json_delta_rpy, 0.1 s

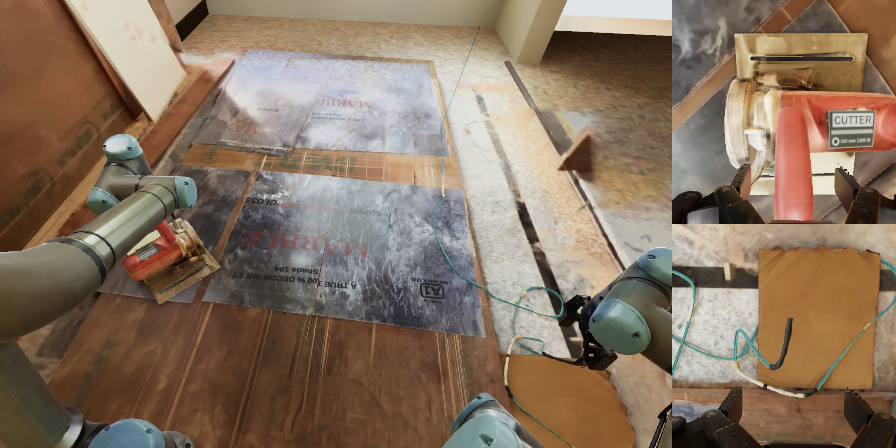R 294 -507 202, 0 0 -100, -100 0 0, 88. L 596 604 170, 12 12 -99, -72 69 0, 75. Camera -79 13 974, 67 5 -75, 9 -100 2

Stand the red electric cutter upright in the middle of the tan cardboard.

{"left": {"position": {"x": 0.4, "y": 0.5, "z": -0.7}, "grip": 0.37}}
